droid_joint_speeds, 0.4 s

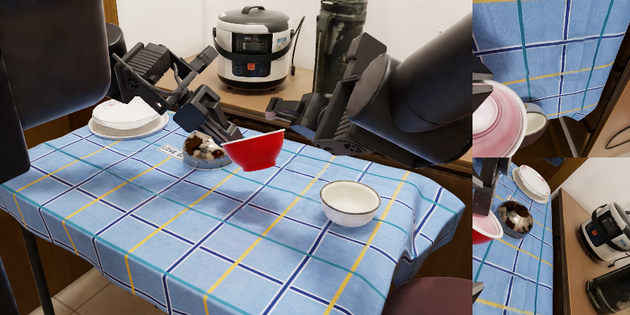R joints 23 -80 32 -121 -77 -7 10, 303 -204 176, 52 71 -47, 50 -70 -51, 93. L joints -5 26 -49 -110 87 31 35, 294 -90 114, 31 -68 -67, -15 -73 67, 6. Camera -320 -497 496, 73 48 -49, 55 -83 0

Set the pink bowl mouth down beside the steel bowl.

[-0.31, 0.73, 0.11, 0.44, -0.12, 0.19, 0.79, 0.00, 0.25, 0.15, 0.35, 0.11, 0.60, -0.10, -0.58, 1.00]
